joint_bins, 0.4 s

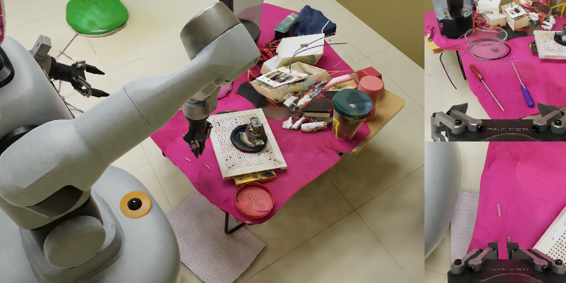R joints 47 85 -113 97 72 -32 -26, 411 -20 63, 0 0 -100, 97 25 0, 13. L joints 115 -80 -73 -136 -13 33 45, 300 327 139, 78 -22 -58, -28 -96 -1, 102. Camera 1 -663 1038, 37 52 -77, 82 -58 0

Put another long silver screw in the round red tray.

117 135 137 122 121 122 127 34 128 128 128 128 128 128 128 255
